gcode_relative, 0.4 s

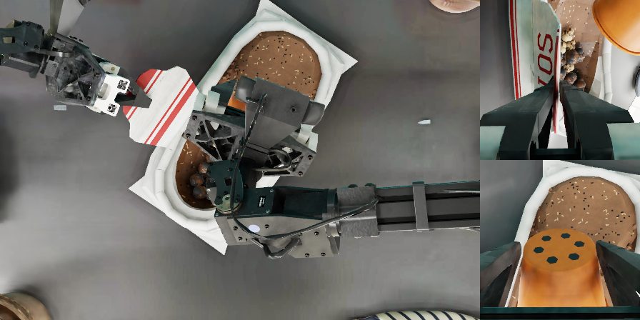R 92 -20 149, 69 -12 -71, -31 -94 -14, 57. L 94 137 128, -19 -72 -67, -36 -58 73, 1. Camera 3 0 868, 1 0 -100, 1 -100 0

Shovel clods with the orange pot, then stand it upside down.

T1 G91 G1 X20.4 Y-14.6 Z0.2 A-2.8 B-12.9 C10.2 S16.1
T2 G91 G1 X-13.0 Y-20.3 Z9.8 A5.9 B-4.4 C-0.3 S0.0
